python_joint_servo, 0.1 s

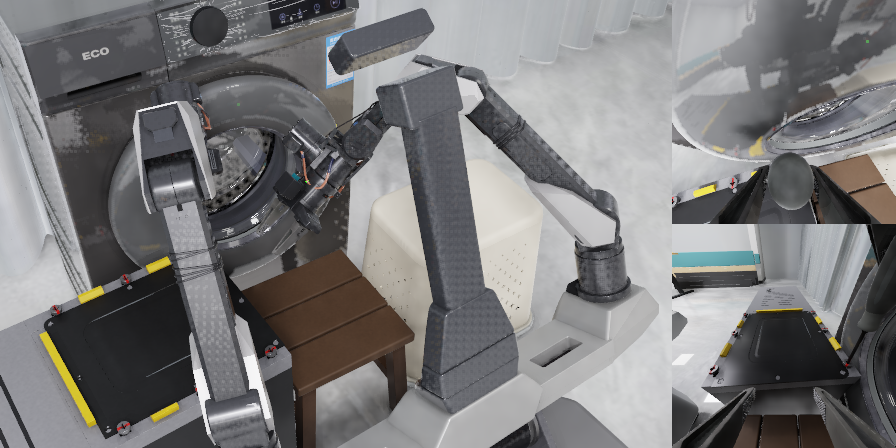R joints 45 125 -86 -2 22 -44, 341 88 487, 4 77 -63, 100 -5 0, 50. L joints -24 103 -89 22 12 1, 465 182 573, 52 -11 -85, -27 -96 -4, 32. Camera -581 575 1467, 61 -42 -67, -56 -83 0
right.servo_j([0.778, 2.174, -1.506, -0.030, 0.380, -0.760])
right.gripper.move(0.050)
left.servo_j([-0.426, 1.805, -1.552, 0.377, 0.217, 0.009])
left.gripper.move(0.032)

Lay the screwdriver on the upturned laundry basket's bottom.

left.servo_j([-0.364, 1.810, -1.549, 0.409, 0.074, 0.228])
left.gripper.move(0.000)
